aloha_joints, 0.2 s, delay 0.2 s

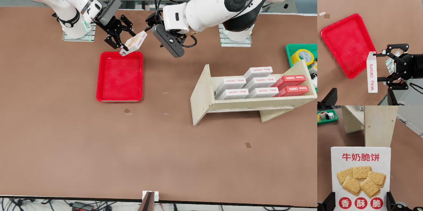R joints 32 -24 23 -150 84 165 -86, 335 -104 332, 32 70 -63, 91 -41 1, 75. L joints -23 7 -18 -96 -38 109 -2, 388 -1 442, -27 -56 -78, -37 -69 62, 80. Camera 866 21 1045, -32 0 -95, -2 100 1
[-0.403, 0.118, -0.315, -1.677, -0.655, 1.900, -0.043, 0.90, 0.553, -0.425, 0.402, -2.620, 1.471, 2.877, -1.500, 0.85]

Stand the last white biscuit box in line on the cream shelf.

[-0.430, 0.149, -0.336, -1.710, -0.687, 1.980, -0.069, 0.90, 0.524, -0.391, 0.418, -2.560, 1.345, 2.889, -1.361, 0.84]
